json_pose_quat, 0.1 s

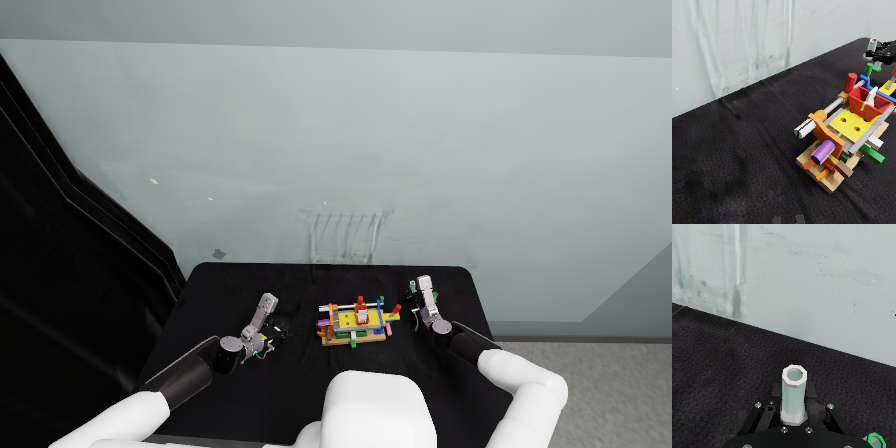R 663 -224 110, 92 21 -34, 28 -95 16, 20. L 432 235 177, 66 -42 -62, -54 -84 0, 13. Camera -79 65 1197, 70 2 -71, 5 -100 3
{"right": {"position": [0.663, -0.224, 0.110], "rotation": [0.014, -0.803, -0.163, -0.574], "gripper": 0.020}, "left": {"position": [0.432, 0.235, 0.177], "rotation": [0.123, 0.864, -0.253, 0.417], "gripper": 0.013}}

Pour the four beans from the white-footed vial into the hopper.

{"right": {"position": [0.664, -0.228, 0.083], "rotation": [0.033, -0.808, -0.130, -0.574], "gripper": 0.000}, "left": {"rotation": [0.123, 0.864, -0.252, 0.417]}}
